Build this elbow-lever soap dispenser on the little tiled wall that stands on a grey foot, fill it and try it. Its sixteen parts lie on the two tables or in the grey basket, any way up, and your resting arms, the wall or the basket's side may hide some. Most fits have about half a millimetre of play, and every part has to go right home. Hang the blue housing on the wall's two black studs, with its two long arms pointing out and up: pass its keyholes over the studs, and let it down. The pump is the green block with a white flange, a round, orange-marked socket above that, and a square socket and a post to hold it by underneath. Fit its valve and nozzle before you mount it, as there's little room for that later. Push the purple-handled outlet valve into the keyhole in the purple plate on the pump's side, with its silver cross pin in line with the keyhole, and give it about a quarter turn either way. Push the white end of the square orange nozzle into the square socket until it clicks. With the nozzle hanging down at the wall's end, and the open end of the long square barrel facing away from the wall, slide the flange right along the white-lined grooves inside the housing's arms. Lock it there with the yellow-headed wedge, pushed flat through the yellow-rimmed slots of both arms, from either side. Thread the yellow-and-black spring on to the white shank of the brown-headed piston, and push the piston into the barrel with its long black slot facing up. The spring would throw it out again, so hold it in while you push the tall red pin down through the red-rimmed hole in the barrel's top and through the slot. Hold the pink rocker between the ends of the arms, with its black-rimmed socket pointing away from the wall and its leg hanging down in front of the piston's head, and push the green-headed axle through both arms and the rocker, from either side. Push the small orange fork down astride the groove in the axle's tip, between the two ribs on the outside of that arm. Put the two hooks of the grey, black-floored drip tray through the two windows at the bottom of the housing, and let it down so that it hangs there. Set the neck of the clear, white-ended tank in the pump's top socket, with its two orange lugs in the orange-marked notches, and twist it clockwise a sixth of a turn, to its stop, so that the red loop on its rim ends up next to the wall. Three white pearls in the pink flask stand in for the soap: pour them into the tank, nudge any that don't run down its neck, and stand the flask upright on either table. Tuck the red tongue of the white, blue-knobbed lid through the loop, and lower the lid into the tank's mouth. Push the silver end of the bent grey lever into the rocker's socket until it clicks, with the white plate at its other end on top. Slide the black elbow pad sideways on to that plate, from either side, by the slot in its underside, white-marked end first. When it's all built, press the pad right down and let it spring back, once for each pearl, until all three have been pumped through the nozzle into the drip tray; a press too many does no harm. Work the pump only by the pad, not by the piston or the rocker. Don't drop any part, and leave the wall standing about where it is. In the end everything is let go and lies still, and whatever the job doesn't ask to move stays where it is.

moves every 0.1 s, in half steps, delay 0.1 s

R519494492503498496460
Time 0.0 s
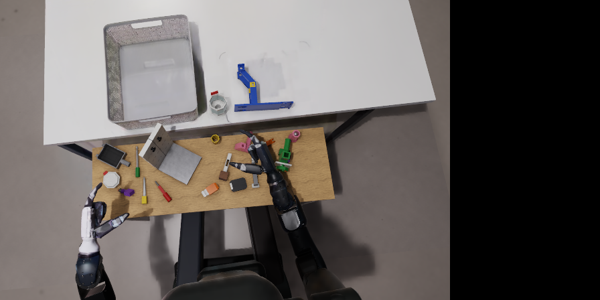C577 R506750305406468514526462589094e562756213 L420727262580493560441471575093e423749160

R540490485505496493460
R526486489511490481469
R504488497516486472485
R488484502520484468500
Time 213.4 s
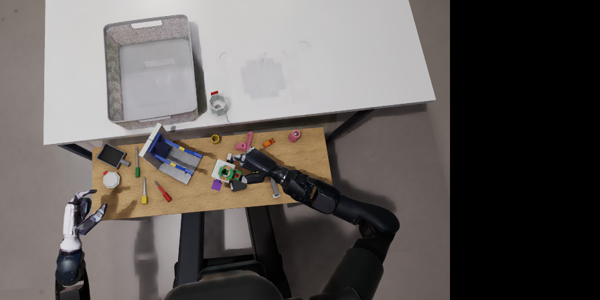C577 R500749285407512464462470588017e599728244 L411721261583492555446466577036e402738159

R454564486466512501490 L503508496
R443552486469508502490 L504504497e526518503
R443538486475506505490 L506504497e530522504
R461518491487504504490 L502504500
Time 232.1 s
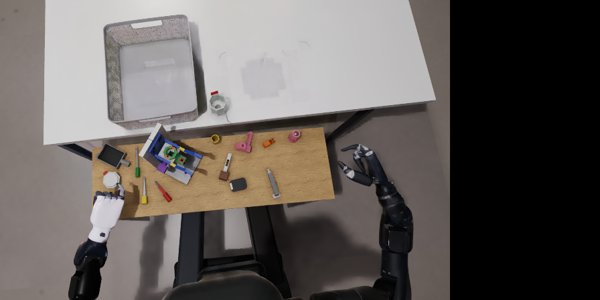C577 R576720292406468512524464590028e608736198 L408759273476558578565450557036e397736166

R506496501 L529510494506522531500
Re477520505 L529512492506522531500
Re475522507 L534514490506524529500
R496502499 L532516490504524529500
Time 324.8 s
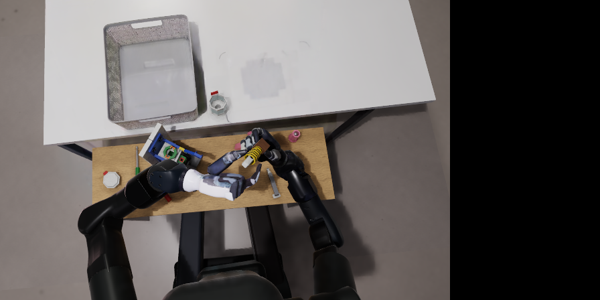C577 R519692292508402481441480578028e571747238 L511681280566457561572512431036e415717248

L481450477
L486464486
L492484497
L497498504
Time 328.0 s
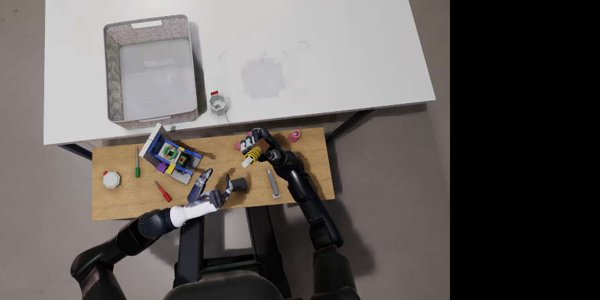C577 R519692292508402481441480578028e571747238 L491710277527482594595488470035e405739214

L478554485482482498500e494514453
L476554483482482498500e494512453
L468556484482478498500
L476546483486484498500
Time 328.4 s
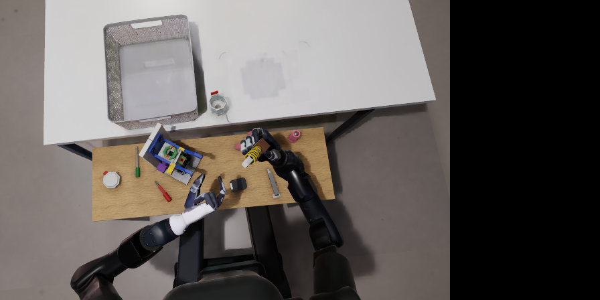C577 R519692292508402481441480578028e571747238 L485721276512494599598484487035e405742205

L474550482484482498500
L464554485482476498500
L474548486484482498500
L472548484486482498500
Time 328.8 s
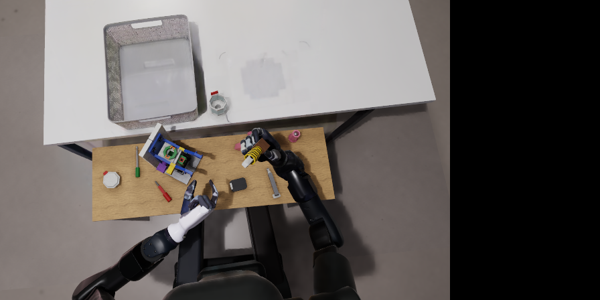C577 R519692292508402481441480578028e571747238 L479731273499505600598482502035e405744195

L463554487484476498500e499504460
L471544488486480498500e498502471
L473546488486482500500
L463552489486478500500
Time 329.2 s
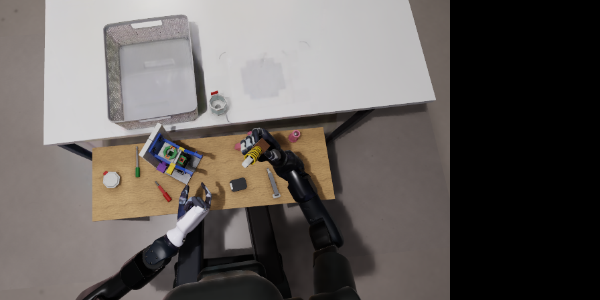C577 R519692292508402481441480578028e571747238 L473739272484514598597483518035e406745189

L467546490488480500500
L467546491488480498500
L460548497486476498500e507504477
L464546495488478498500e504502486
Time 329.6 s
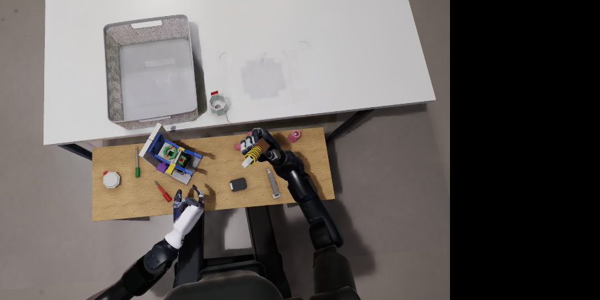C577 R519692292508402481441480578028e571747238 L466748271472522593594486532035e407746183

L467544493490480501500
L461552491486478500500
L463548491486480500500
L463546487488478498500
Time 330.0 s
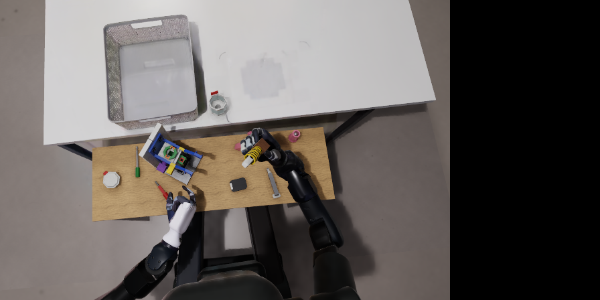C577 R519692292508402481441480578028e571747238 L458757271458529586588491547035e408746180

L464546485490478499500
L468546486490480501500e503500490
L483526490494490499500e493498505
L493518493496496499500
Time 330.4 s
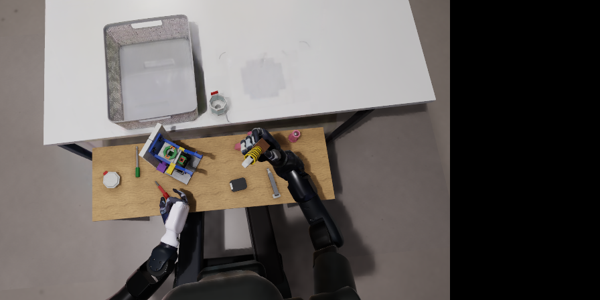C577 R519692292508402481441480578028e571747238 L451766269446535576580495559035e410747177

L487518494496492501500
L487522492496492501500
L491518493496494499500
L497516494
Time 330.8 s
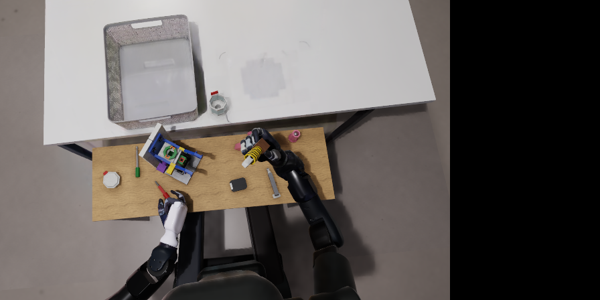C577 R519692292508402481441480578028e571747238 L448770268442537573578498563035e409747177

L500514498
L502516498e499500506
L504516499e499500506
L506516499
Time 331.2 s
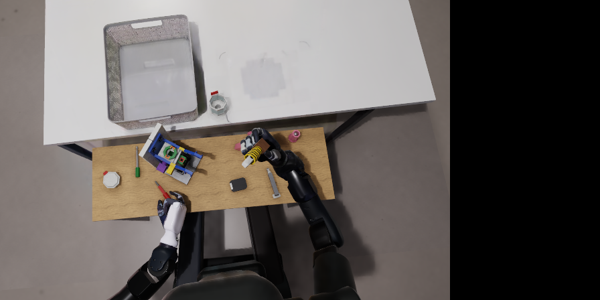C577 R519692292508402481441480578028e571747238 L447773267441537572577498564035e410747177

L504510501
L506502501
L508498501
L508496501
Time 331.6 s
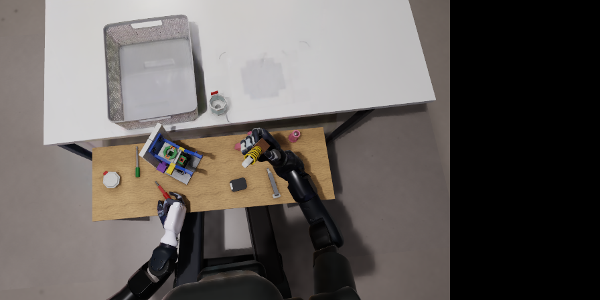C577 R519692292508402481441480578028e571747238 L447774267441537571576498564035e410747177

L508496501
L508498501
L506498501
L504500501
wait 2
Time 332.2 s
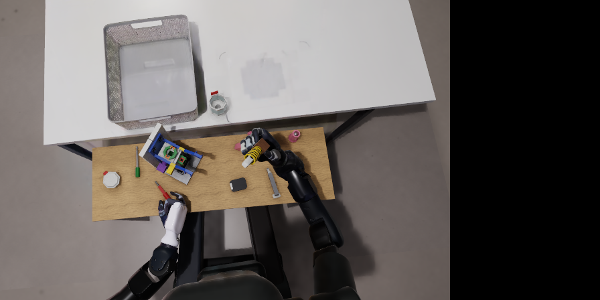C577 R519692292508402481441480578028e571747238 L447774267441538572577497564035e410747177

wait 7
L500512498
L500522498
L500526498
L500520498
L502514498
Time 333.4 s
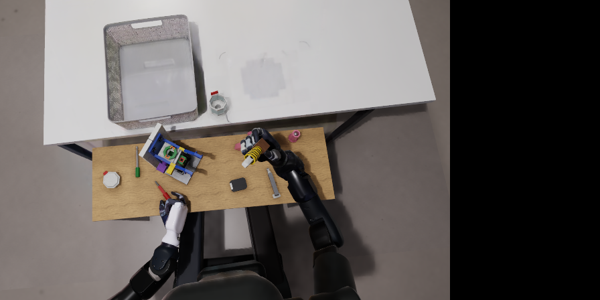C577 R519692292508402481441480578028e571747238 L448778268442538572577497564035e411748177

L500514498
L500514498
L501516496
L501516496e516506488
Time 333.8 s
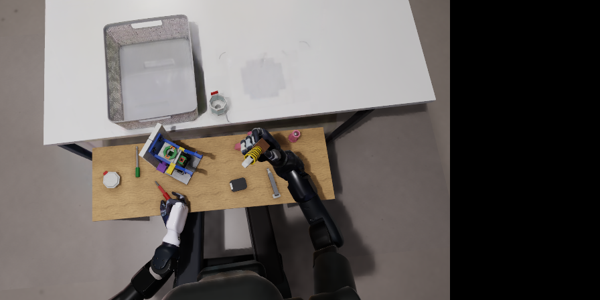C577 R519692292508402481441480578028e571747238 L448780268442537572577497564035e412748177

L501510496e514504488
L497506496
L496502497
L496502497
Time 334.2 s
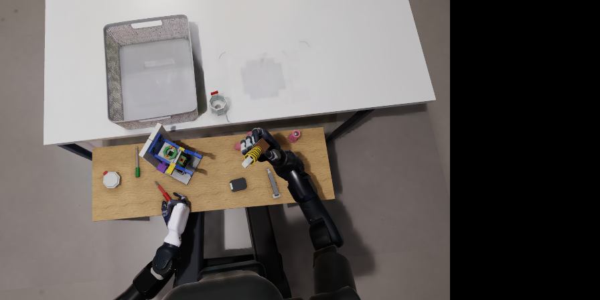C577 R519692292508402481441480578028e571747238 L449782267442538572577497564035e414749176

L496502499
hold
hold
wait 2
L500500500500500500467
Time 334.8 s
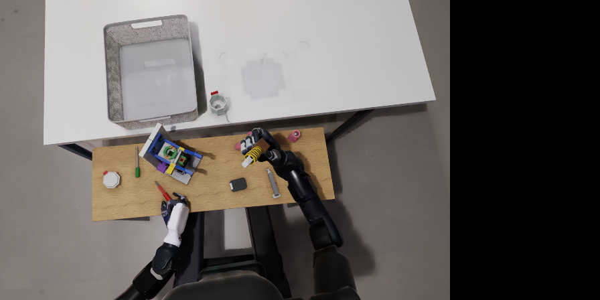C577 R519692292508402481441480578028e571747238 L448782267442538572577497564035e414749176

L500500500500500500467
L500500500500500500490
L500500500500500500490
L500500500500500500490
L500476500
L500454500
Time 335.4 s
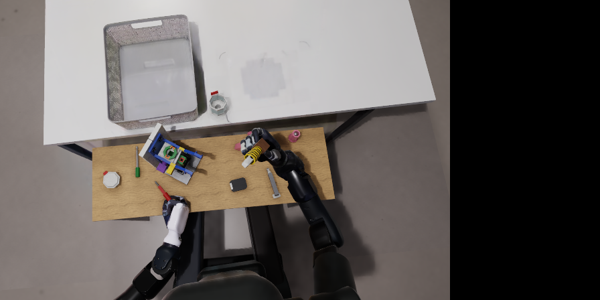C577 R519692292508402481441480578028e571747238 L449781267442538572577498563015e413749176

L483442518494492485490
L467444534487488474490
L466442544487488474490
L474446543485492474490
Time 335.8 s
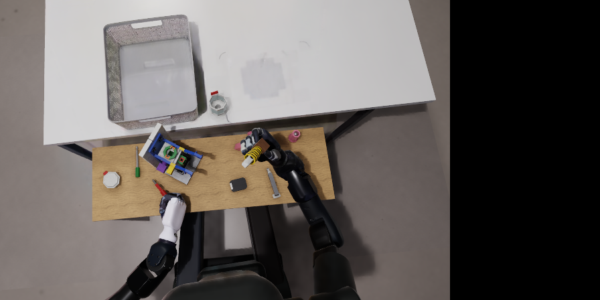C577 R519692292508402481441480578028e571747238 L446773270444551566574494567015e410747178

L483452534479496473490
L488452529479498477490
L491450523477500479490
L491450519474502480490
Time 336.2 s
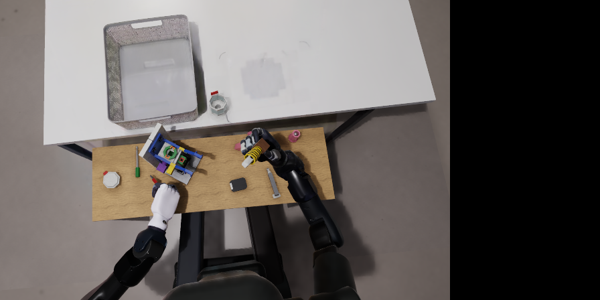C577 R519692292508402481441480578028e571747238 L445766274458575550570493571015e404744189

L486446514476504485490
L484444512476506487490e437438576
L481438508474504486490e431426577
L470430510473500488490
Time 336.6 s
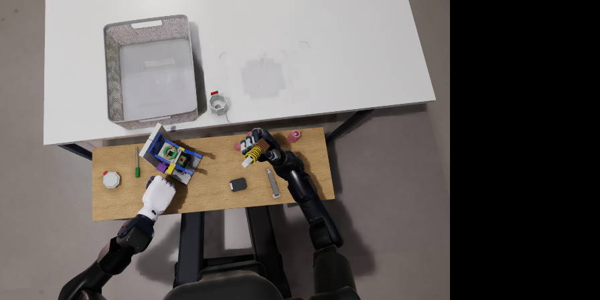C577 R519692292508402481441480578028e571747238 L444759274471590532573499569015e395735201

L473424508474498486490
L471418508474496486490
L475416507474494484490e448404556
L479416507476494485490e451398550
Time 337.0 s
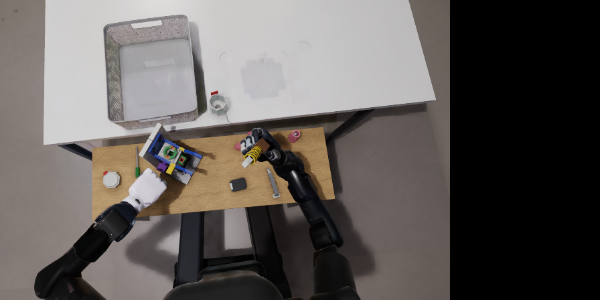C577 R519692292508402481441480578028e571747238 L442746272485598509573505568015e387722212

L480418513476494487490
L490424515474496482490
L500430532477496477490e486430543
L504436545479498475490e490432543
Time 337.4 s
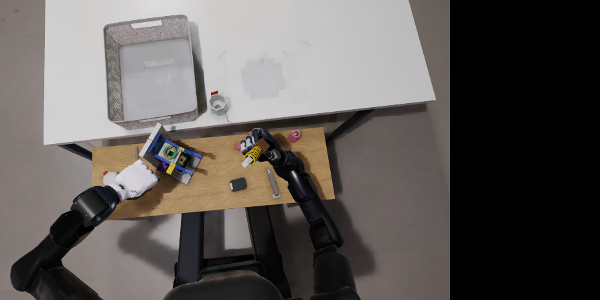C577 R519692292508402481441480578028e571747238 L441732274501599489573507568015e382708220

L507436555483498474490
L512432560488498470490
L511456540494498481490e504472527
L506482517501500494490e499478510
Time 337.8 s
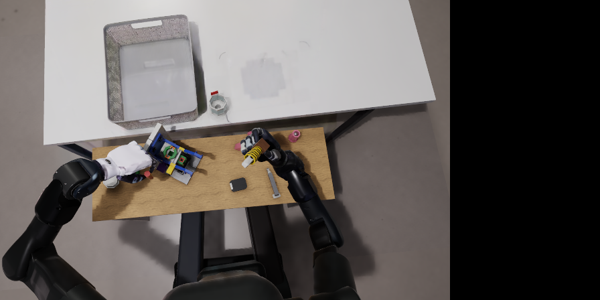C577 R519692292508402481441480578028e571747238 L443722283519596479573500568015e382701227

hold
L496498497
hold
hold
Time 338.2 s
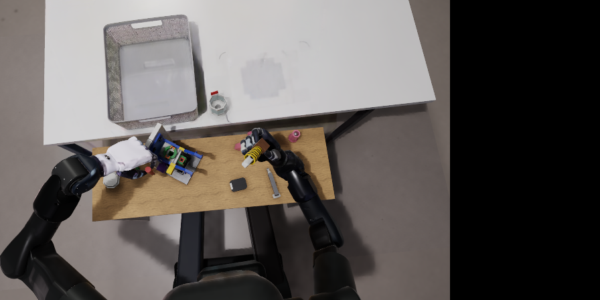C577 R519692292508402481441480578028e571747238 L443721283519596480574500568015e382699228

hold
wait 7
R501516508
R500534518501498496490
R468522512500498488490
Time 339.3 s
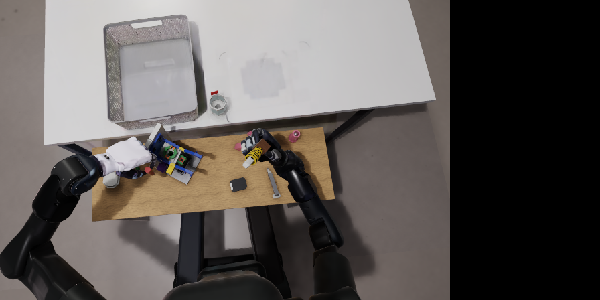C577 R520694293508402481441480578028e571747238 L443721283519596479574500568015e382699228

R440496498500496484490
R429480486502492484490
R455482490503494492490
R457482486503496490490
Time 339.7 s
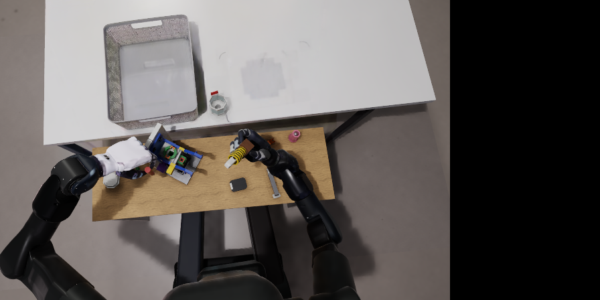C577 R508695292498402482436487576028e569746240 L443721283519596479574500568015e382699228

R440484480504496486490
R431482473504494484490
R454482482503496490490e498490518
R457482478505496491490e502490518
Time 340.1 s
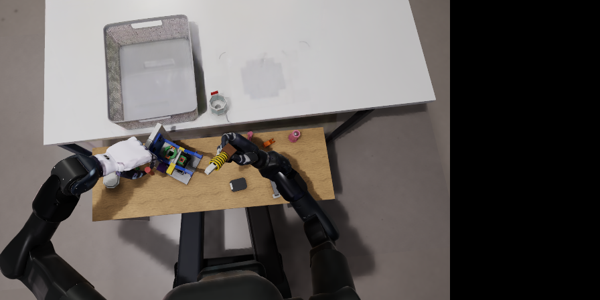C577 R497694288488403480433493574028e567745242 L443721283519596479574500568015e382699228

R449482475506498485490
R440480468508500483490
R457484474507498491490
R459484474508500489490
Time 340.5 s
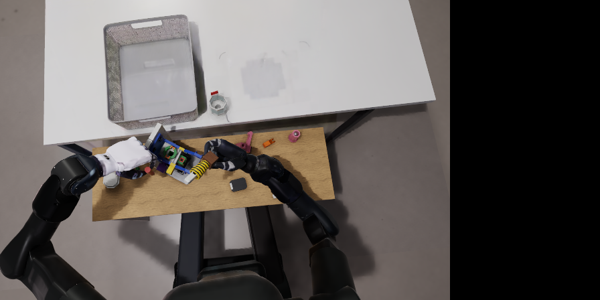C577 R487692283479405477432497573028e566744245 L443721283519596479574500568015e382699228

R443488470509504481490e497486524
R435484461513504482490e494480531
R440476468519512478490
R441474474523518477490
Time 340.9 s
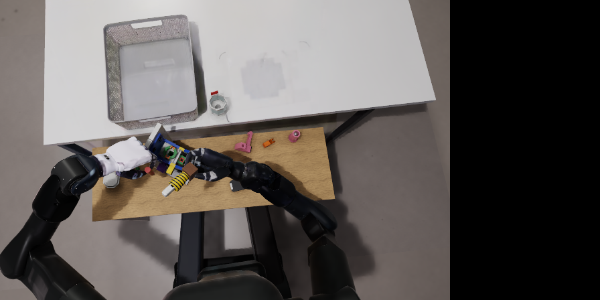C577 R476692277465410474435503576028e565742248 L443721283519596479574500568015e382699228

R463480479516508488490
R470478484515510490490e496476532
R465480491520520485490e497470540
R472468498526526487490
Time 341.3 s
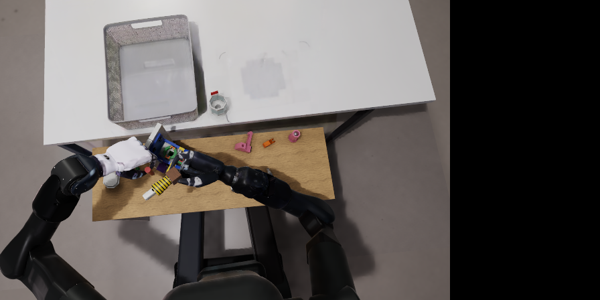C577 R467691274451418469444502583028e563739252 L443721283519596479574500568015e382699228

R477462505528528490490
R483464504525528493490e491466539
R488460502527526496490e494462542
R503452508531526498490
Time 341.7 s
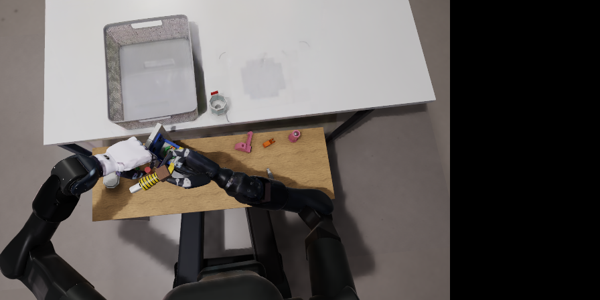C577 R462686275438428468462492592028e561734258 L443721283519596479574500568014e382699228

R509452509532526500490
R510460501532524502490
R514460500532524502490e510462532
R508476497518512502490e512468528
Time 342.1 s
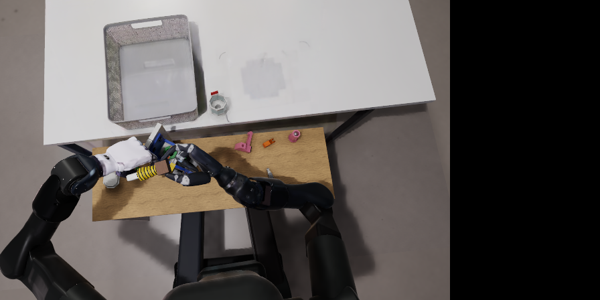C577 R464679277431437466481470594028e561730263 L443721283519596479574500568014e382699228

R510478501510504501490
R505488505
R502496502
hold
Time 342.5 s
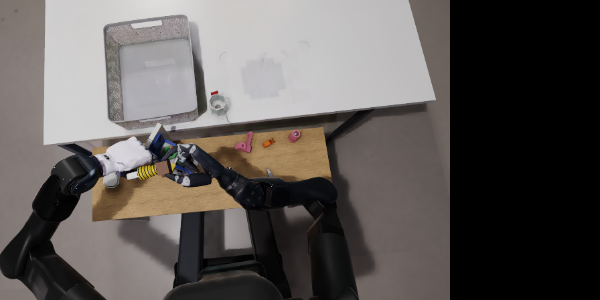C577 R465676277431437464483466592028e562726266 L443721283519596479574500568014e382699228

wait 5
R508486497514508502490
R519472494528516504490
R524466489534518505490
R524468487534516505490
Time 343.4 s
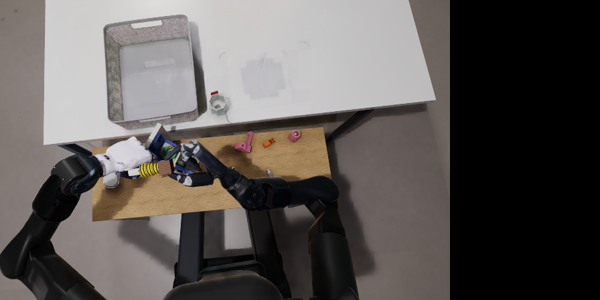C577 R468671276429442461493451587028e563725267 L443721283519596479574500568014e382699228

R522474483534514505490e524468519
R524474483536514503490e525464522
R529470482538514503490
R527474479538512503490
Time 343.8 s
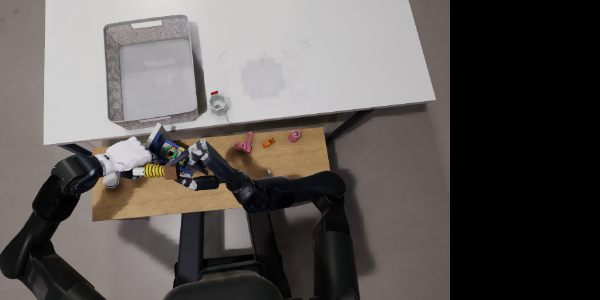C577 R473666273425451456503431572028e567720269 L443721283519596479574500568014e382699228

R522488475536510499490
R522492475537510497490
R520496472539510497490
R520500472539508495490
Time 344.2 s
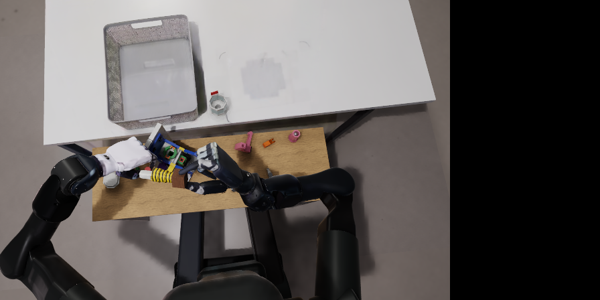C577 R476664268422462451507416553028e571717271 L443721283519596479574500568014e382699228

R516504474537508493490
R515508476537508493490
R513512476538508491490
R511516477538508491490
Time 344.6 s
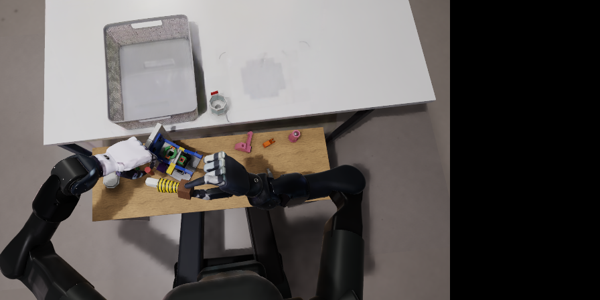C577 R479666262417481447506403525028e577712272 L443721283519596479574500568014e382699228

R511520479536510489490
R509522481536510489490
R508526483536510489490e525494493
R508528487536510487490e523498491
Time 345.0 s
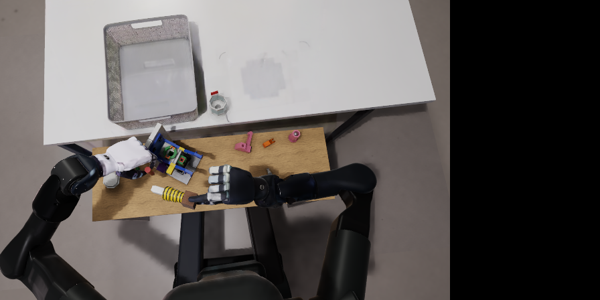C577 R481670257413502451500400497028e582708272 L443721283519596479574500568014e382699228

R508536489534508486490
R507542493532508486490
R506542497532510484490
R506542501534512484490
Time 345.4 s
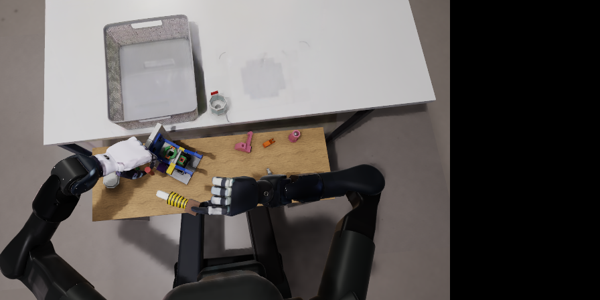C577 R482677254411520458491404473028e586706271 L443721283519596479574500568014e382699228

R507542505534512484490
R509544507532510484490e526494489
R511544510533510482490e526494487
R510550515531512482490
